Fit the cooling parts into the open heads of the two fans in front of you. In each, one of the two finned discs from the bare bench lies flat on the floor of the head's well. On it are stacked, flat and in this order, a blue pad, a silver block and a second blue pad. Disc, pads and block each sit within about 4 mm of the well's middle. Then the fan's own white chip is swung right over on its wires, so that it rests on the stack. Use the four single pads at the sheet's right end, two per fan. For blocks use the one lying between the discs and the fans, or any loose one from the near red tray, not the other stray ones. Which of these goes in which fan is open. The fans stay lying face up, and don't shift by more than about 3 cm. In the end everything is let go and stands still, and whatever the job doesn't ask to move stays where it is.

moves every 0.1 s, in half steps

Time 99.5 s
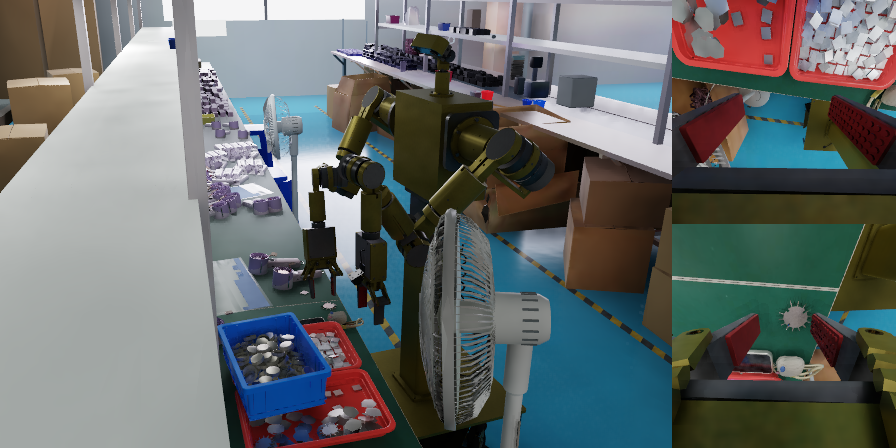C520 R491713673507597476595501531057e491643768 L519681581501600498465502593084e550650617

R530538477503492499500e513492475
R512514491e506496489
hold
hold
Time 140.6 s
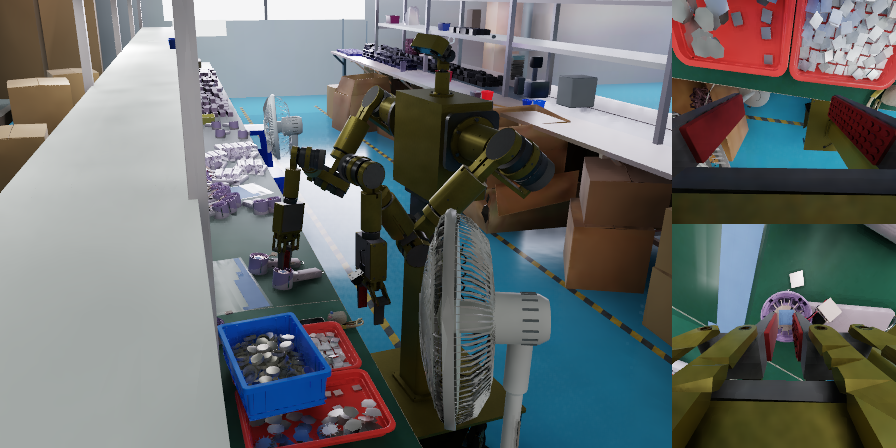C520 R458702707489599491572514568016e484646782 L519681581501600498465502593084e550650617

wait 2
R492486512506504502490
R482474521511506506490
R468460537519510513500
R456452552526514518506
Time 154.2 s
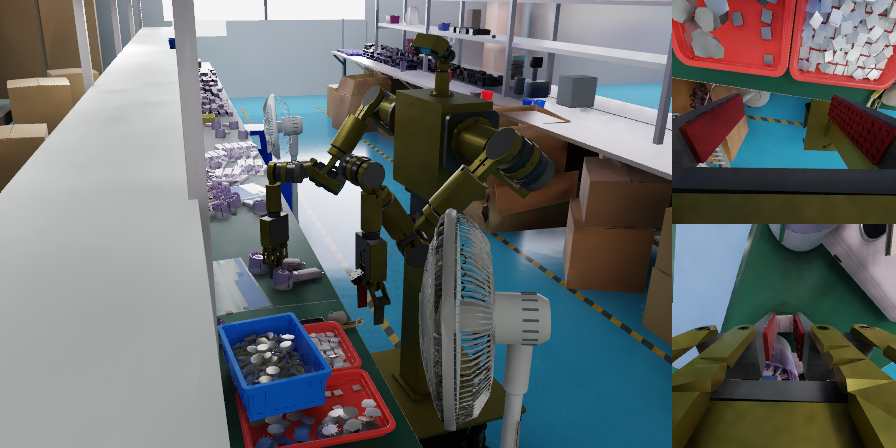C520 R451716719500600500562500579018e481643786 L519681581501600498465502593084e550650617

R480420520499492504500
R470428532498480506500
R465440538497468508500
R460450547499466510500
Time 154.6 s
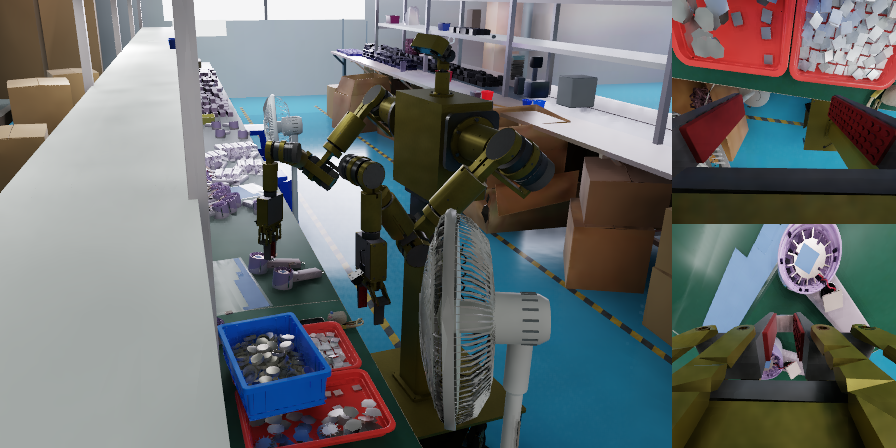C520 R444700726496600498546504589018e475638793 L519681581501600498465502593084e550650617

R458456551498466512500
R458458553500468511500
R458458553500468511500
R475476529500482506500
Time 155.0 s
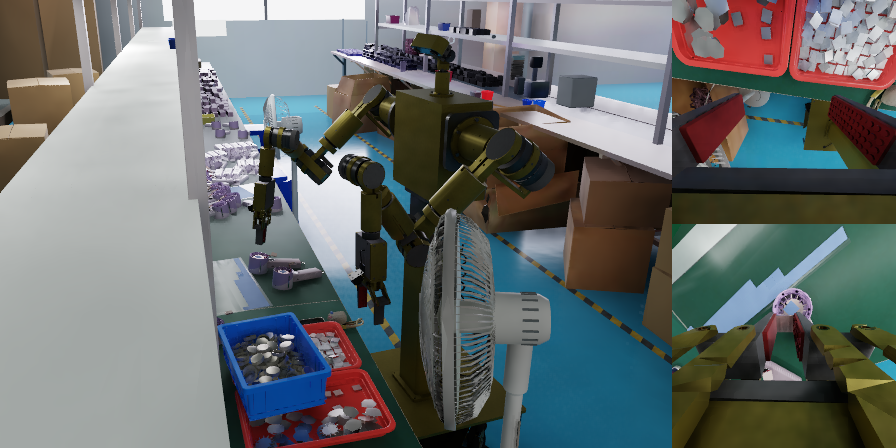C520 R436691736489599496524507597018e470635803 L519681581501600498465502593084e550650617

R492494510
hold
hold
R497524501500494500500e512520502
R494570504501482503500e533554503
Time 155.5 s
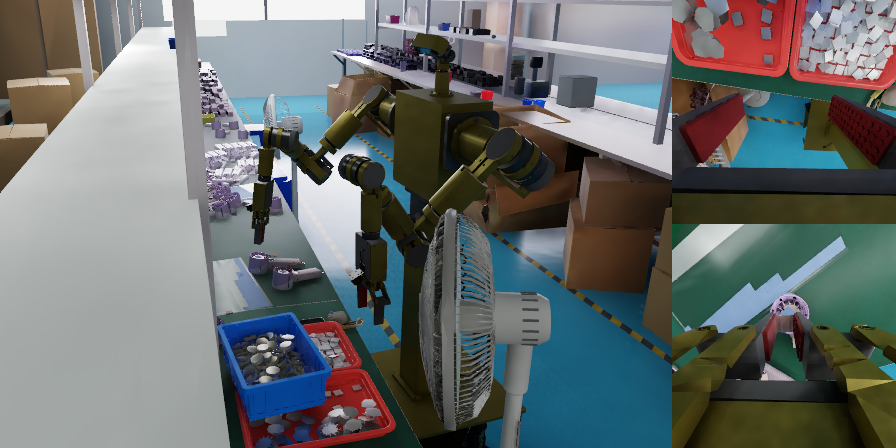C520 R435694737488599496519507598018e471637805 L519681581501600498465502593084e550650617

R497580509501482503500e541560504
R504544508500492500500e523532502
R502510501
hold
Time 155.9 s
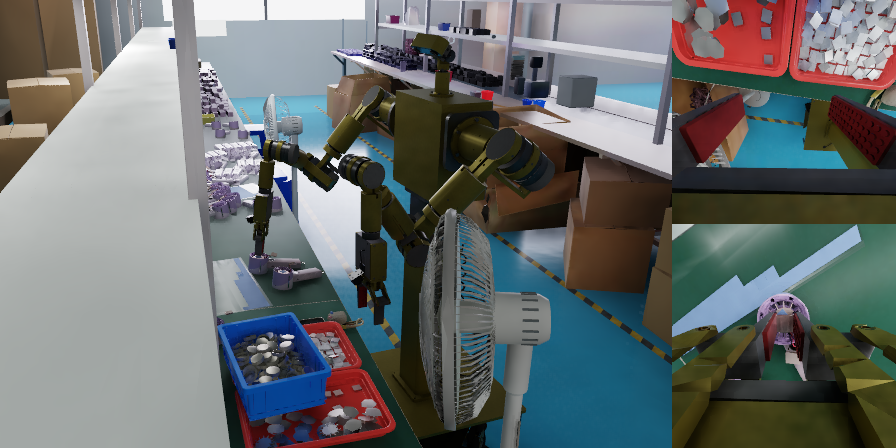C520 R435703738488599496513506599018e476644805 L519681581501600498465502593084e550650617

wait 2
R500502500
R501504498
R501504498
R501504498
R501506498
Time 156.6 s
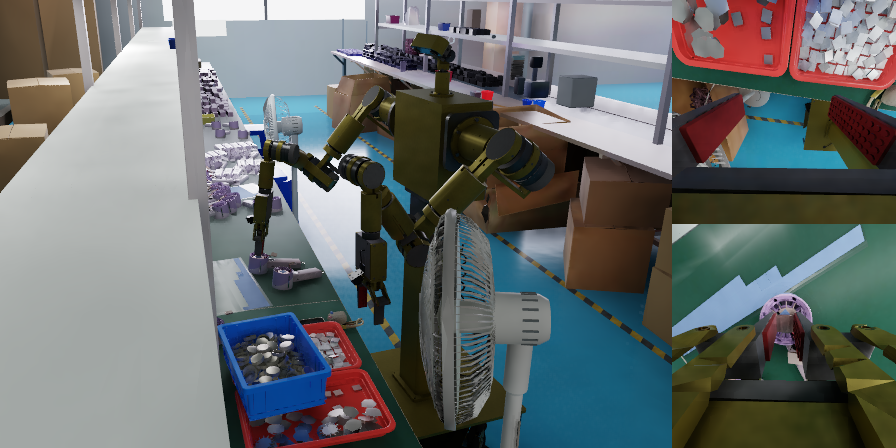C520 R435703738487599495513507599018e476644805 L519681581501600498465502593084e550650617

R499506497
R499504497
R501504498
R501504498
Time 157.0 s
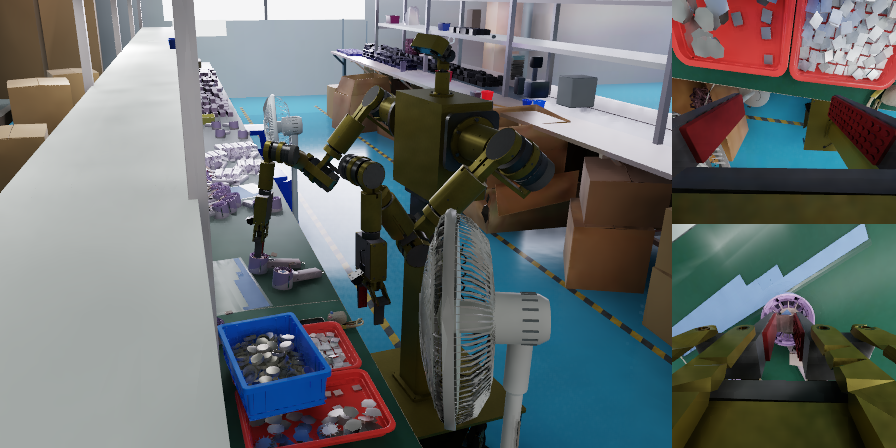C520 R435704737487599495513507599018e476644805 L519681581501600498465502593084e550650617

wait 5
R499502502
R499502504
hold
hold
hold
hold
R501500503
R501500503
R499500504
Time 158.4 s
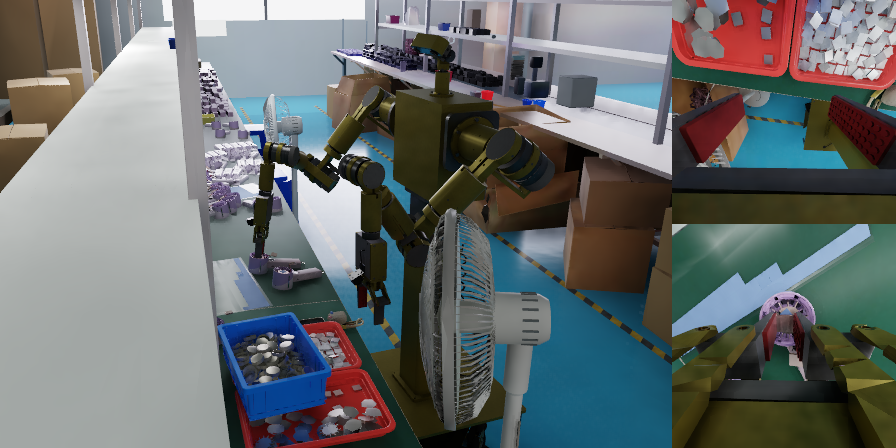C520 R435704737488599495513507599018e476644805 L519681581501600498465502593084e550650617

R498498506
R499498504
hold
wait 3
R500500500500500500514
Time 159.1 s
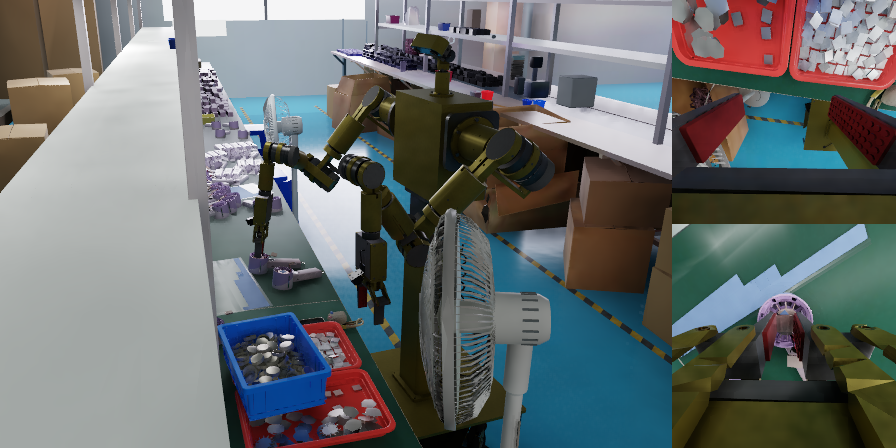C520 R435704738487599495513507599020e476644805 L519681581501600498465502593084e550650617

R500500500500500500507
hold
hold
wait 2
R502482501
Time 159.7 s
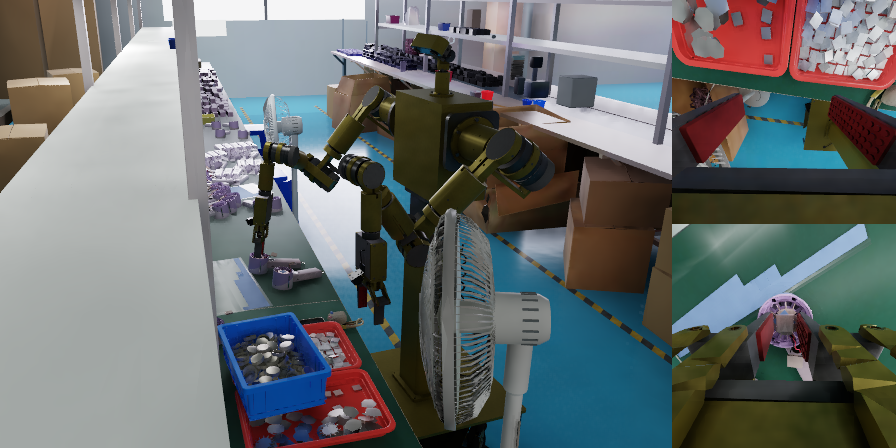C520 R435704738488599495513506599026e475643805 L519681581501600498465502593084e550650617

R504462501
R486442493503486497522
R467432486506472494522
R457428483506468494516
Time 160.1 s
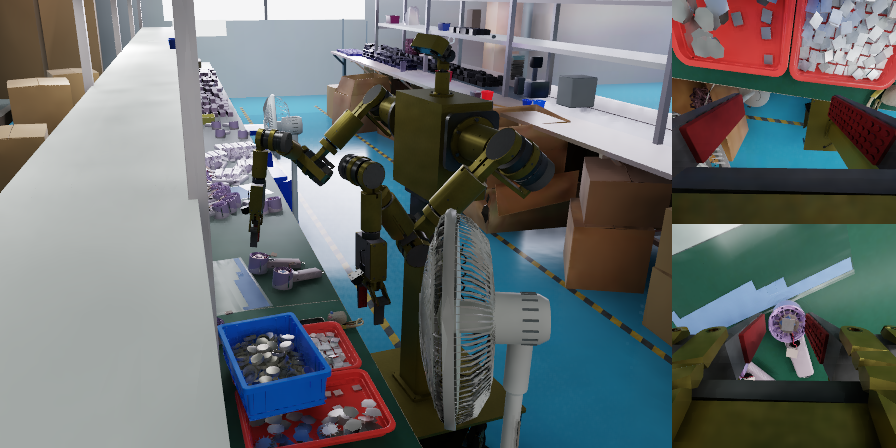C520 R431692737491600497499503600045e471635801 L519681581501600498465502593084e550650617

R457430483506468496500
R474458489503484499500
R491486497
hold
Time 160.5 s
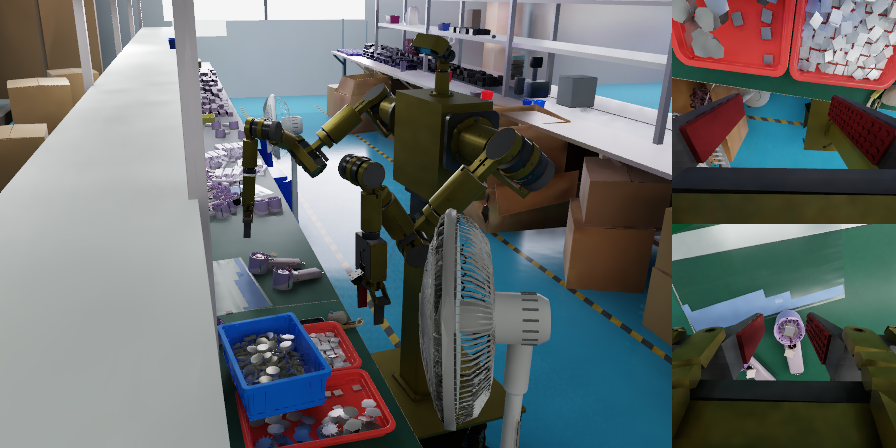C520 R426685735492600498488501599047e467626797 L519681581501600498465502593084e550650617

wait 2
R497508497501498498500e501500496
R490530488501492496500e503500486
R480558480499488496500e506504479
R473580480500484494500e510506472
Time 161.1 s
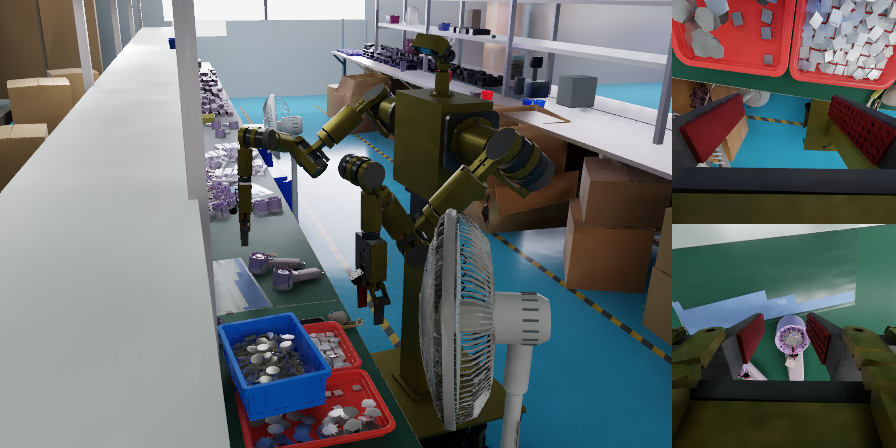C520 R423694732496600498481501598047e468626794 L519681581501600498465502593084e550650617

R473592486504480495500e513504464
R479596493504480495500e513504464
R482590502504480495500e511504468
R489574507505484498500e509502474
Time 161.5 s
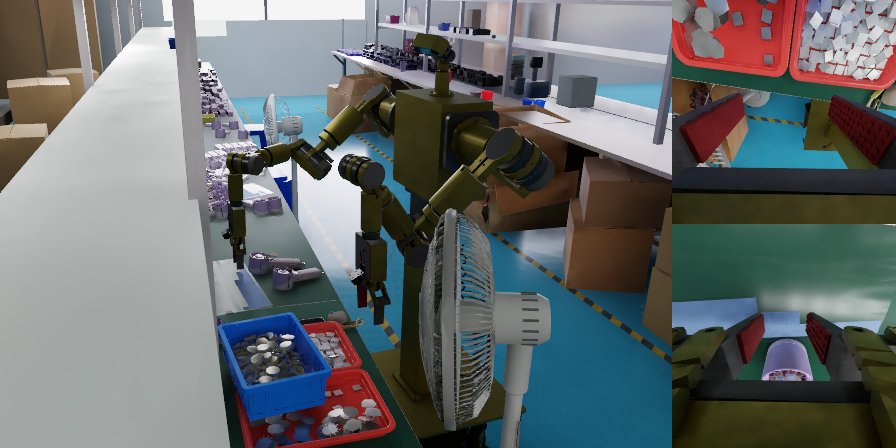C520 R418713732499600500466499594047e470627787 L519681581501600498465502593084e550650617

R496546505503490499500e505502485
R499516504e502502494
hold
hold
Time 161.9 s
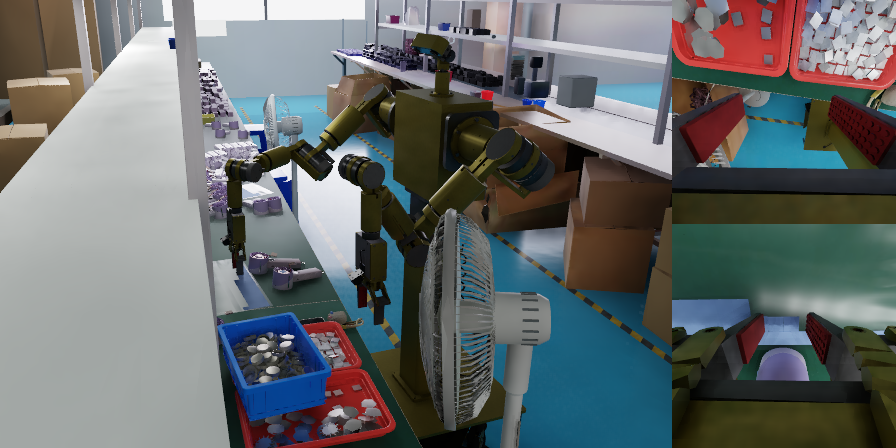C520 R417716732499600501463499593047e471627786 L519681581501600498465502593084e550650617

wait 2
R502504501
R503506499
R502506501
R502504501
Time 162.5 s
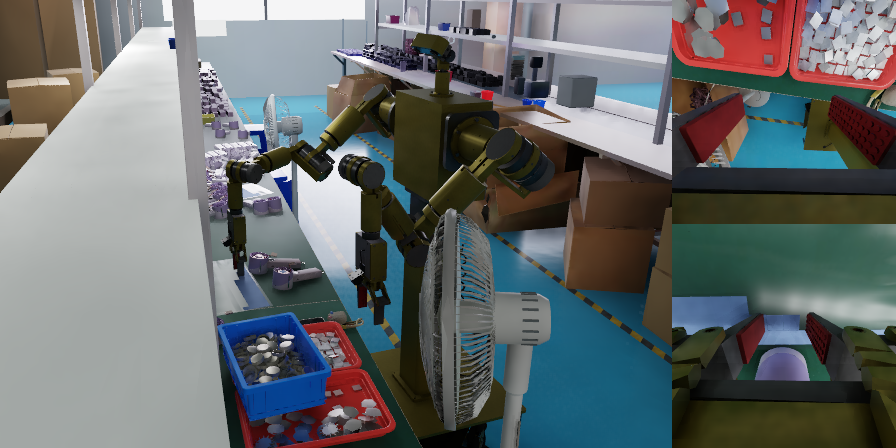C520 R418718732499600501463499593047e471628786 L519681581501600498465502593084e550650617

R502504501
R500504500
hold
R500502500
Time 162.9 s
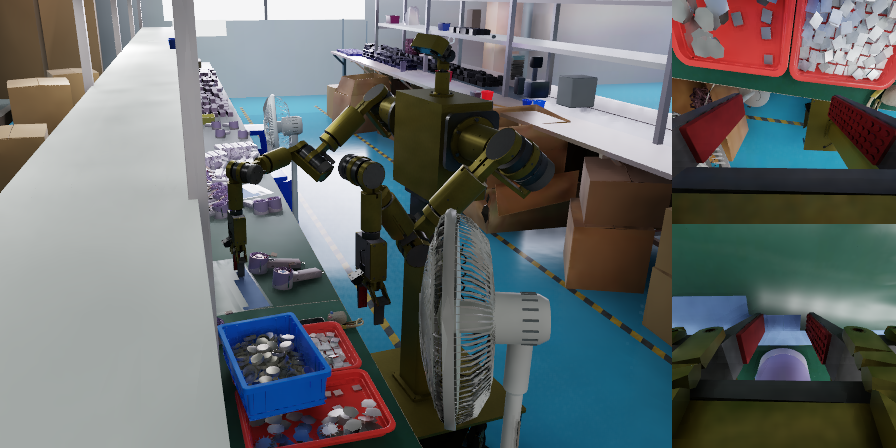C520 R418718732499600501463499593047e471628786 L519681581501600498465502593084e550650617

R500504500
R500504500e494490504
R502504501e492490506
R499504504
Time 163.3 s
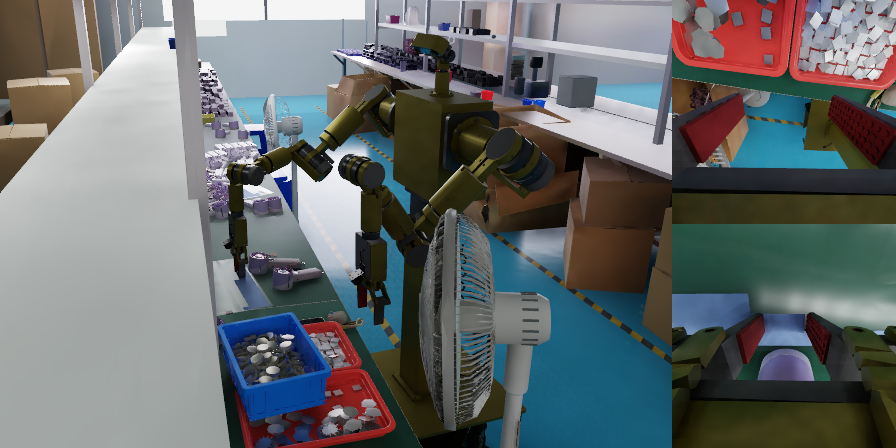C520 R419719731499600501463499593047e470627787 L519681581501600498465502593084e550650617

R499506504
R500504500
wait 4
R499500502
R499500504
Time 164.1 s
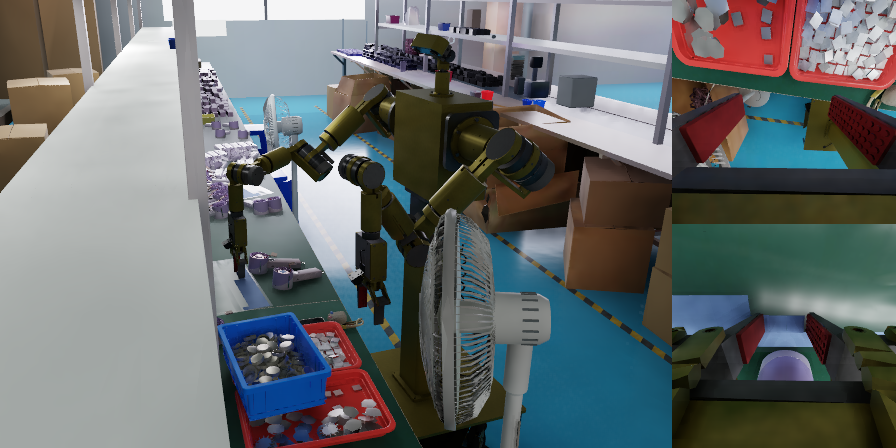C520 R419719731499600500463499593047e470627787 L519681581501600498465502593084e550650617

R496500505
R498500506
R498500506
R497500508
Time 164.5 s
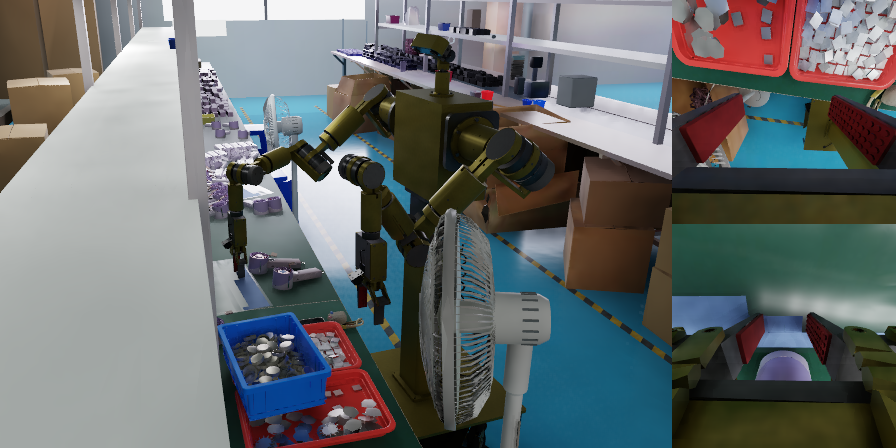C520 R418719732499600500463500593047e470627788 L519681581501600498465502593084e550650617

R496500511
R492500516
R491500518
R493500519
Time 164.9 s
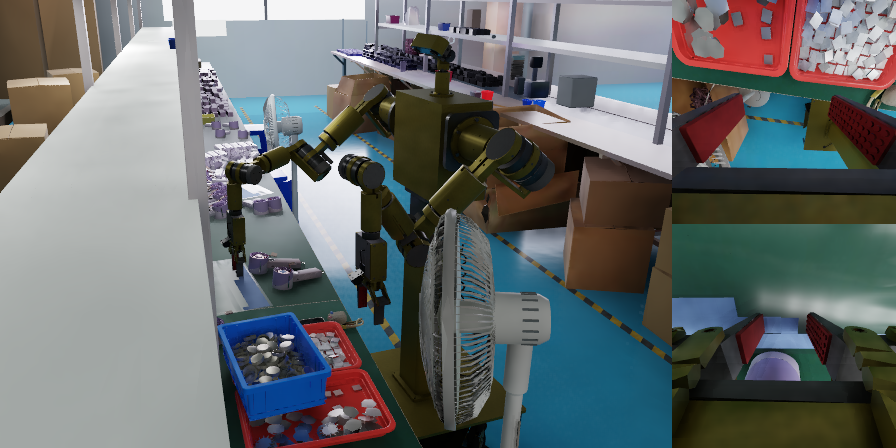C520 R417719735499600500463500593047e470628790 L519681581501600498465502593084e550650617

R493502519
R493504519
R493502519
R491500520
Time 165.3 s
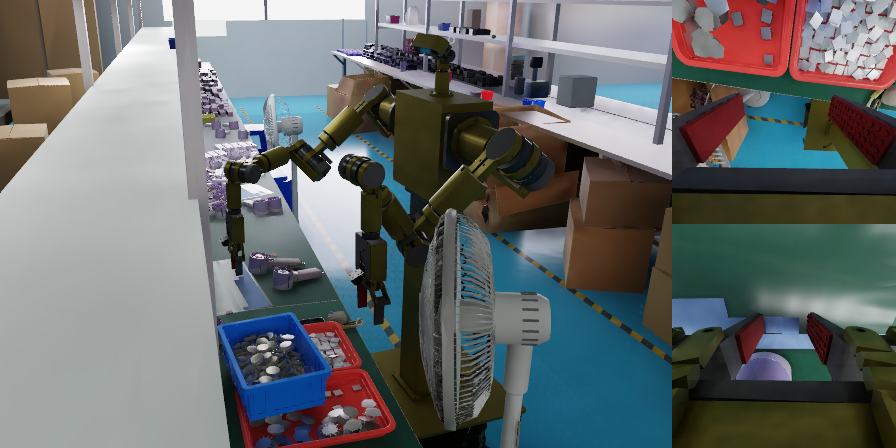C520 R416719737499600499463500593048e469628792 L519681581501600498465502593084e550650617

R491510543e491496524
R490504528
R495502515
R494508530
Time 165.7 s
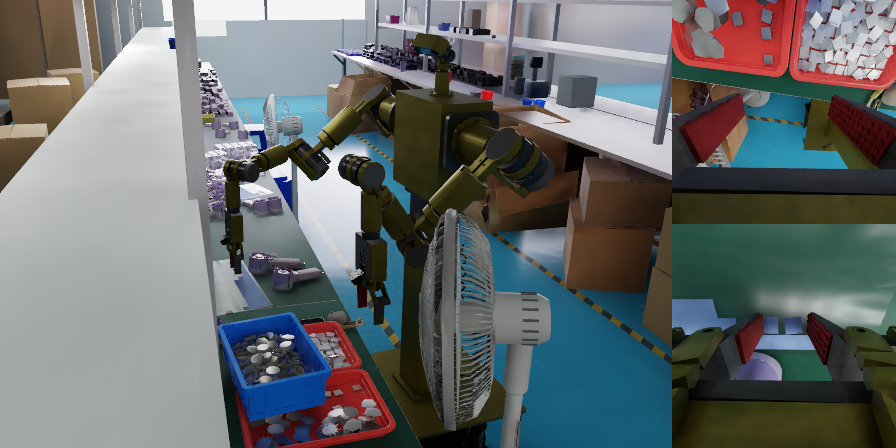C520 R414719740499600499463501593048e468628795 L519681581501600498465502593084e550650617

R493502519
R495500513
R497500508
R497510533e498500512
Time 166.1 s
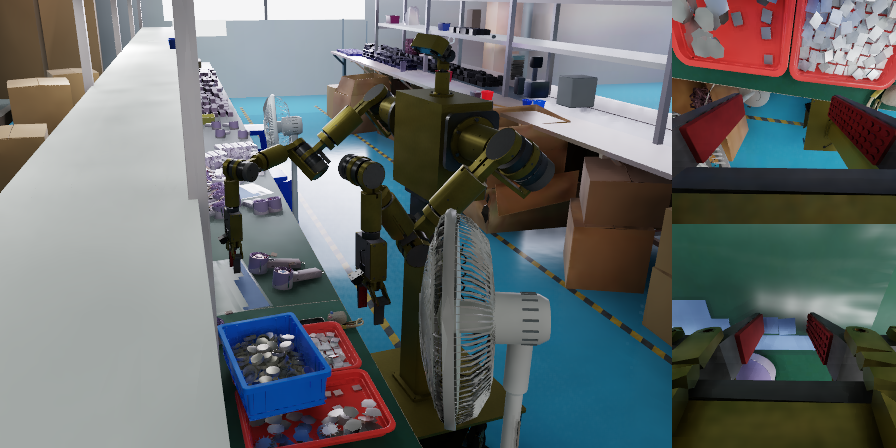C520 R413719742499600499463501593048e468628796 L519681581501600498465502593084e550650617

R496502518
R496500511
R497502509
R497500508
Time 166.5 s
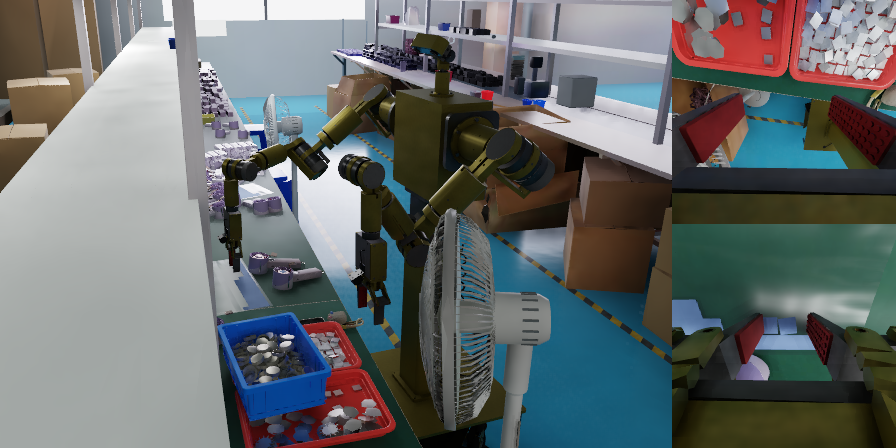C520 R413720744499600499463501593048e467628798 L519681581501600498465502593084e550650617

R497500508
R497500508
R500500506
R497500508
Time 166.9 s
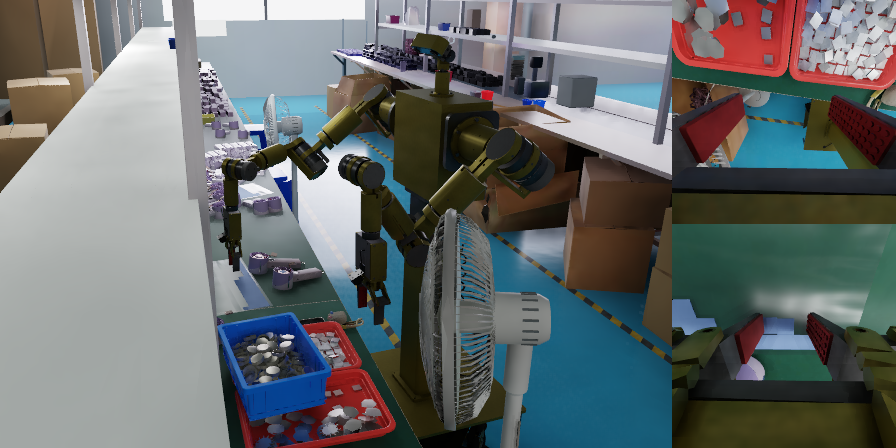C520 R412720745499600499463500593048e467628799 L519681581501600498465502593084e550650617

R497500508
R498500506
R498500506
R498500506
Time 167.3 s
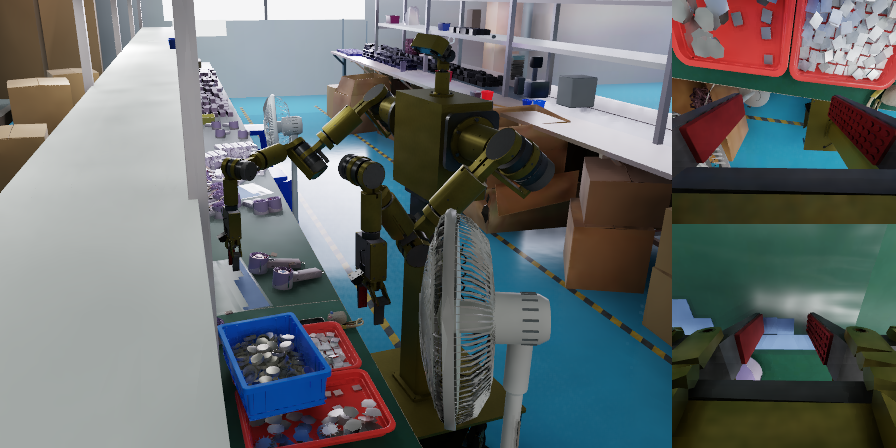C520 R412720746499600499463500593048e467628799 L519681581501600498465502593084e550650617

R498500506
R498500506
R498500506
R498500506
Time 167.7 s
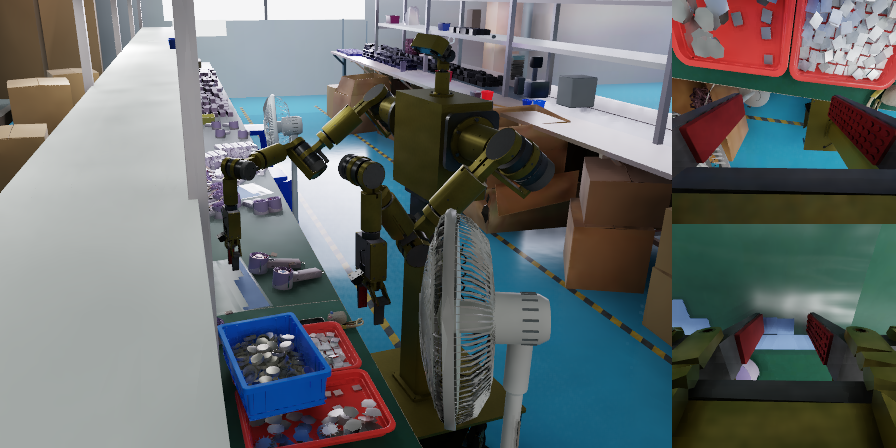C520 R411719747499600499463500593048e467628800 L519681581501600498465502593084e550650617

R500502506
R501502504
R499500502
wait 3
R500500500
hold
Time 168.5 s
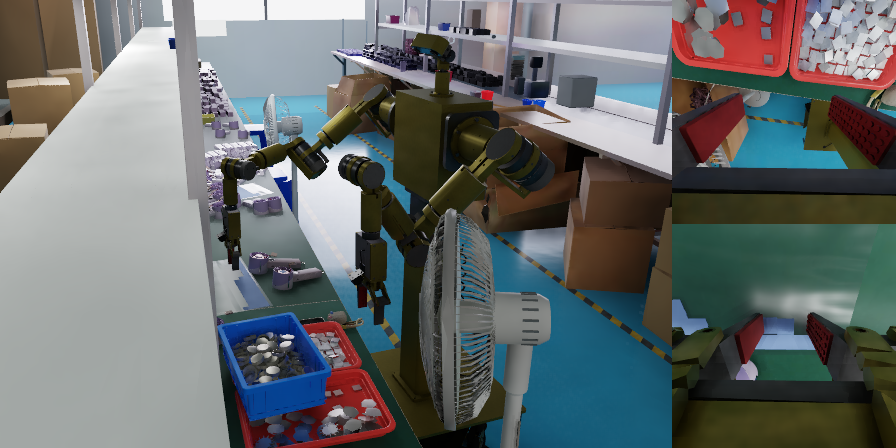C520 R411720748499600499463500593048e467628800 L519681581501600498465502593084e550650617

R500498500
R500496500
hold
hold
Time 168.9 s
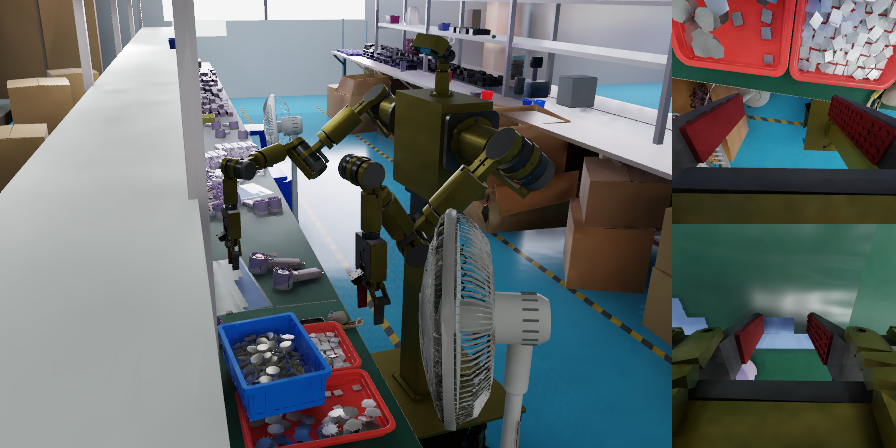C520 R412719748499600500463500593048e467628800 L519681581501600498465502593084e550650617

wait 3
R502498501
R500494500
R498484499
R502474501
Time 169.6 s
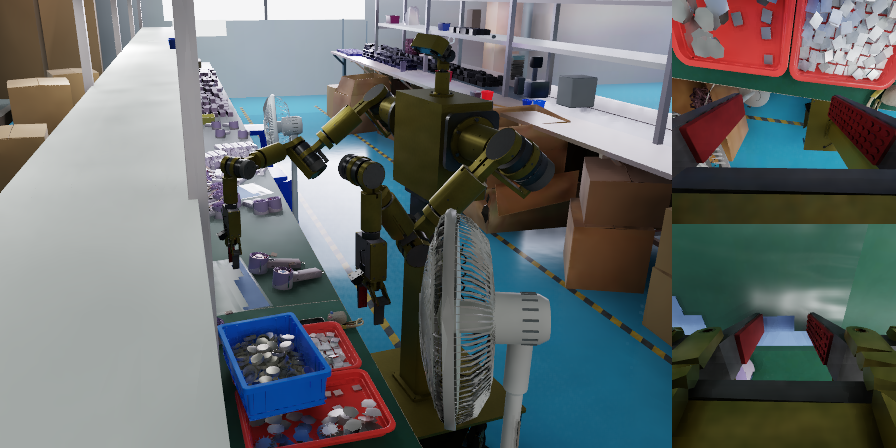C520 R412718749499600501463499593048e467627801 L519681581501600498465502593084e550650617

R502466494500506500500
R503462491500514500500
R505466485499522502477
R507470481497528501477
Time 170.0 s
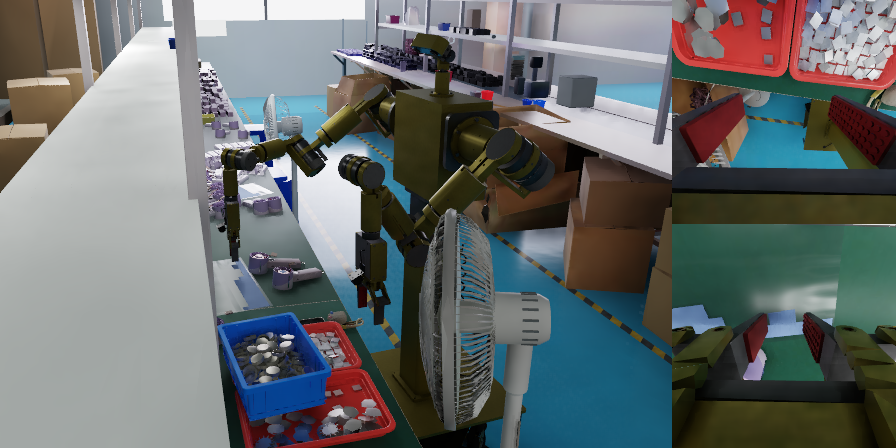C520 R413711748499600501476499597031e466626801 L519681581501600498465502593084e550650617

R507484487498516499485
R501496496
hold
hold
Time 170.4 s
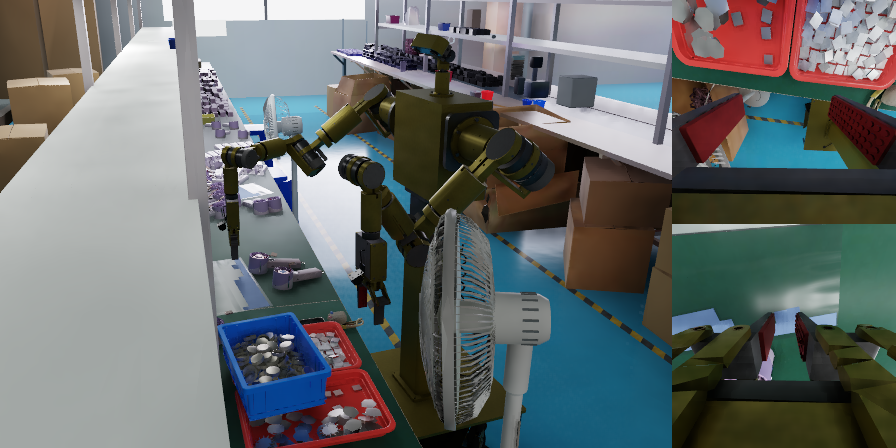C520 R413709747499600500480500598023e466625800 L519681581501600498465502593084e550650617

hold
R500494500
R500492500
R500494500500512500500
R500498500500522500500
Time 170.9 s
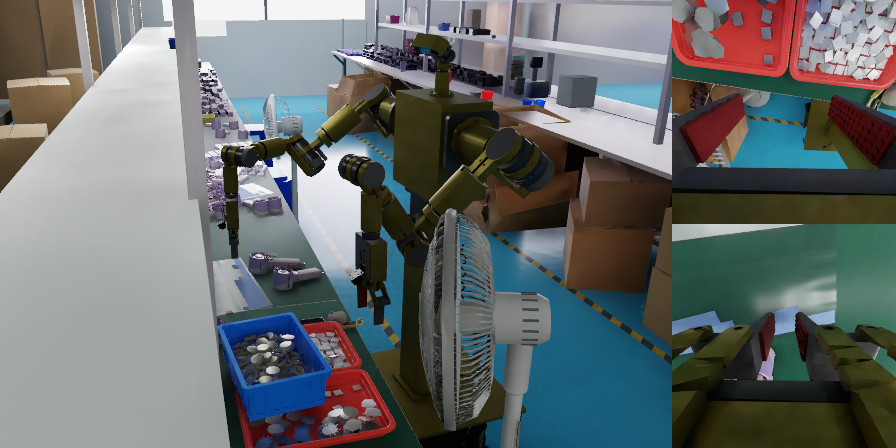C520 R413708747499600501486499599023e466625800 L519681581501600498465502593084e550650617

R500500500500514500500
hold
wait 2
Re501500498
R499500497500510500500e501502496
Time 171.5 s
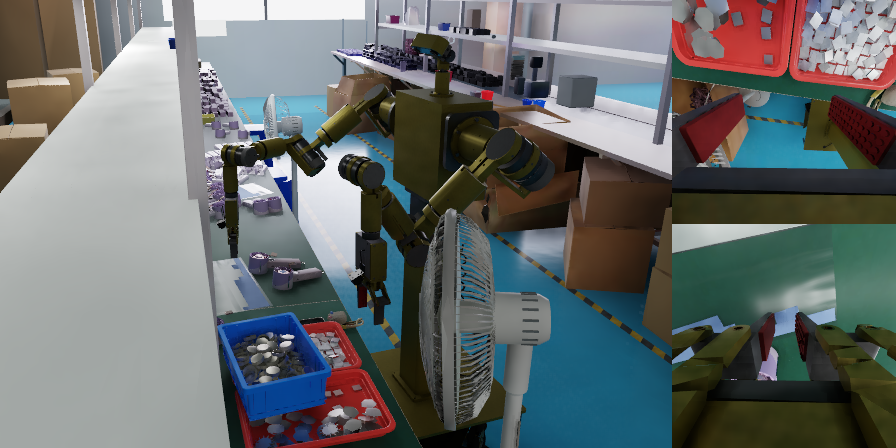C520 R413708746499600500491500600023e466625800 L519681581501600498465502593084e550650617

R499502496500520500500e502504494
R500504494499528502500e505508493
R498504495499538502500e507510492
R500506494498544499500e507510487
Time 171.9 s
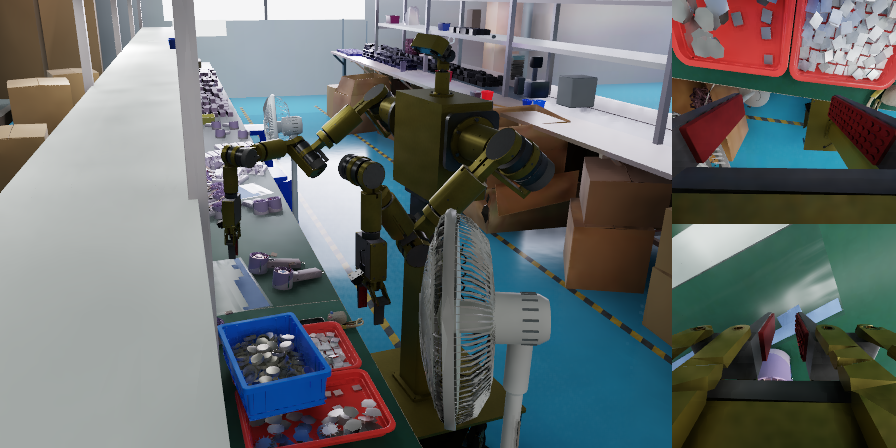C520 R412708745498600500516500599023e467627798 L519681581501600498465502593084e550650617

R501506492498548499500e509510486
R502508494500552500500e509512486
R503508492500554500500e509514486
R503510492498554499500e511514487
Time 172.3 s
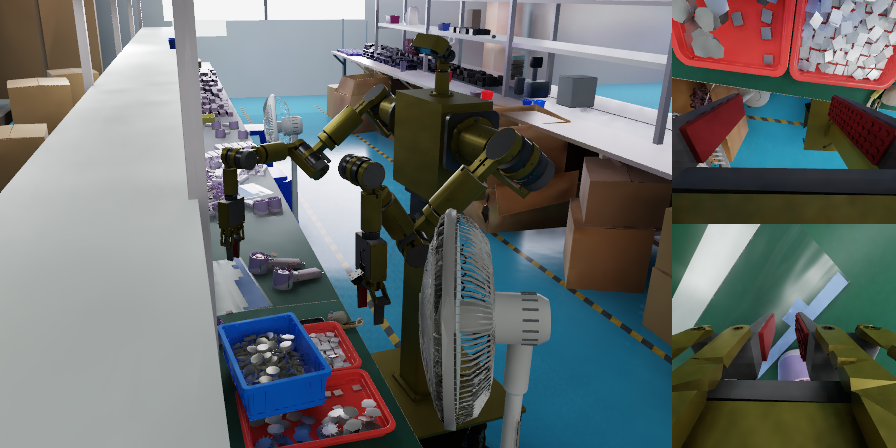C520 R412710744498600500550501587023e469629795 L519681581501600498465502593084e550650617

R504510495498554499500e511516487
R506512496498552499500e511514487
R506512496500550500500e510512489
R505510498501546498500e509508486
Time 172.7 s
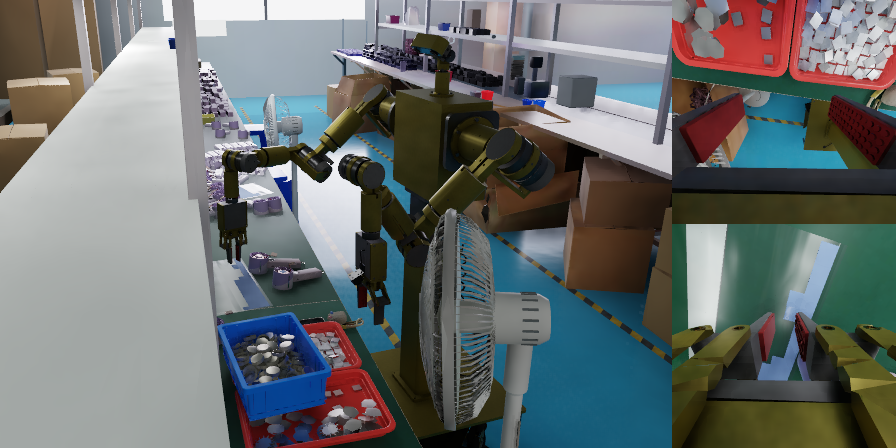C520 R413712743498600500580502560023e471632793 L519681581501600498465502593084e550650617

R506508496499538497500e508508488
R506508496500532500500e507508492
R504506499500524500500e506508496
R502504501500512500500e503504497
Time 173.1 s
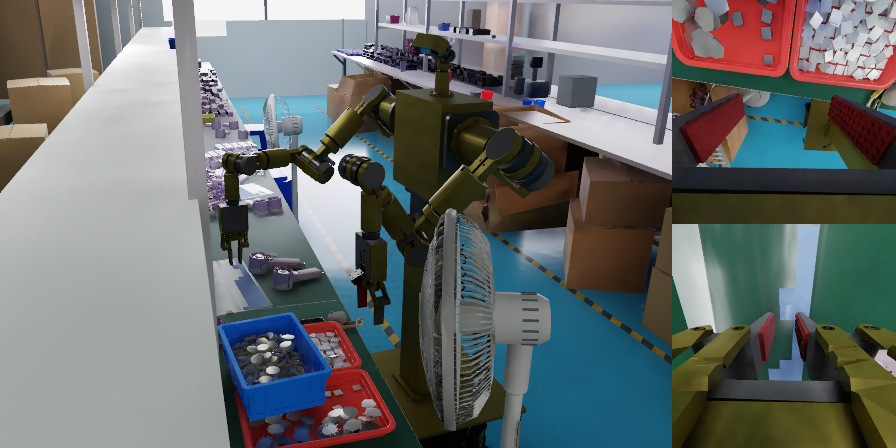C520 R414714743499600500593501538023e472633791 L519681581501600498465502593084e550650617

Re501500498
hold
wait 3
L491508497497504503500e506508500
L467530492488516509500e527528497
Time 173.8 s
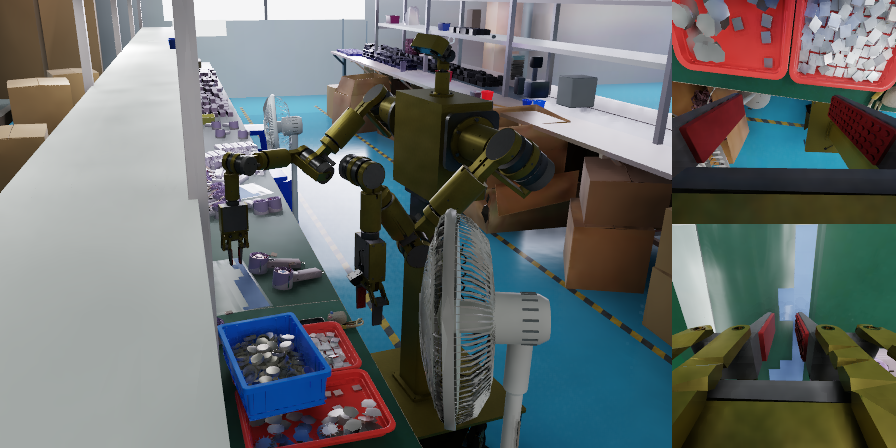C520 R414714743499600500593501537023e473633791 L517682580499600496468503595084e553652617

L436556500484534515500e551550493
L418576532484548520500e573566492
L418592581490556522500e589570496
L433600633501560520500e598566499
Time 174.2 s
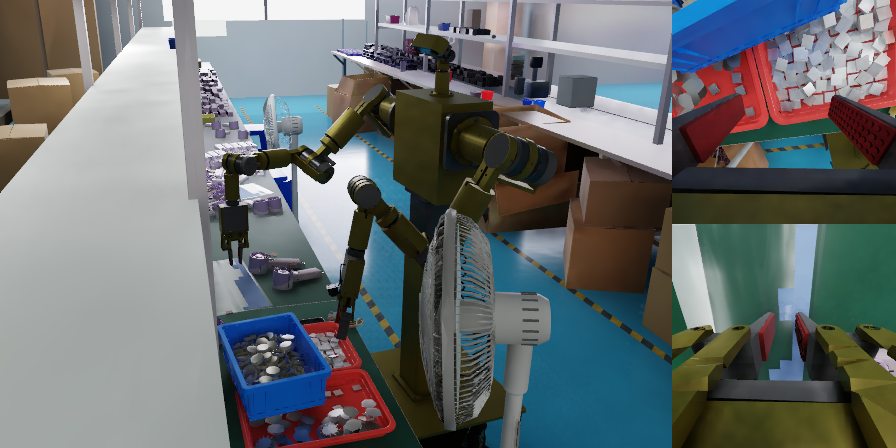C520 R414714743499600500593501537023e473633791 L499698592479597491502509600084e567664616

L461594667511556517500e593554501
L489576660515544512500e580542503
L506548608513528505500e550524503
L507520541506510502500e521508501
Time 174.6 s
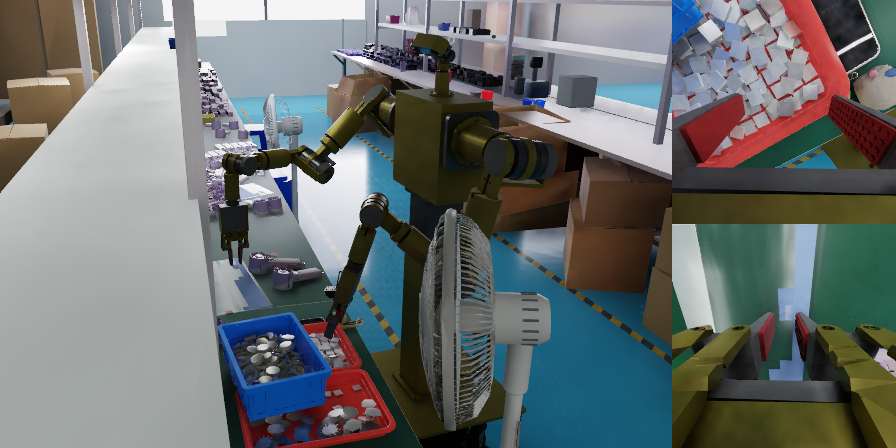C520 R414714743499600500593501537023e473634791 L496711619471596507528501596084e580672616

L502504507
hold
hold
hold
L500502500500500500460
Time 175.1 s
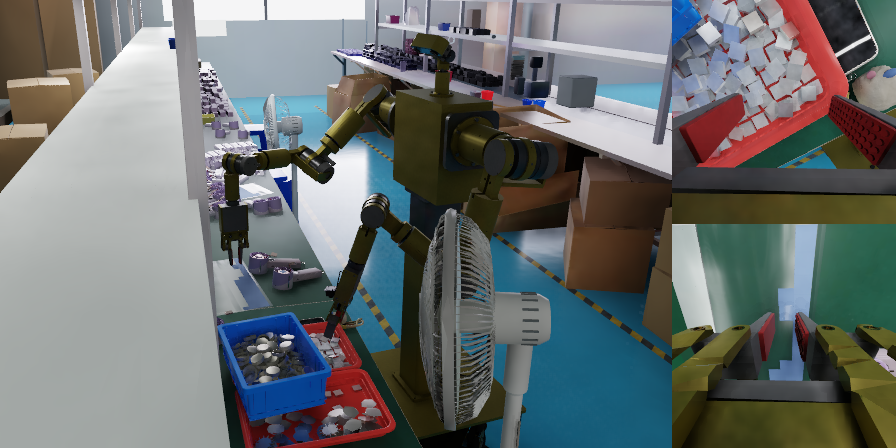C520 R414714743499600500593501537023e473634791 L496711619471595507529501596080e581672616

L500504500502500501460
L500504500502500501460
L501506498501500503473
L500506500501500503493e512502483
